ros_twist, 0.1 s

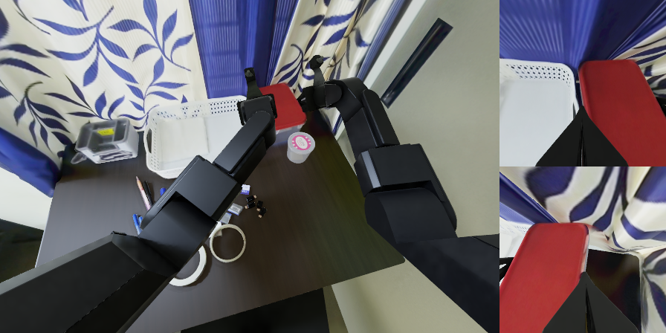R 732 -135 97, 57 45 -69, 47 -87 -18, 0. L 693 5 96, 73 -1 -68, 15 -97 17, 0. Base. Camera 220 24 553, 50 0 -86, 0 -100 0

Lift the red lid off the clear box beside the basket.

right_twist: {linear: {x: -0.020, y: 0.035, z: 0.042}, angular: {x: -0.04, y: 0.05, z: 0.06}}
right_gripper: {position: 0.000}
left_twist: {linear: {x: -0.013, y: -0.083, z: 0.086}, angular: {x: 0.05, y: -0.01, z: -0.19}}
left_gripper: {position: 0.000}
cmd_vel: {linear: {x: 0.000, y: 0.000}, angular: {z: 0.00}}
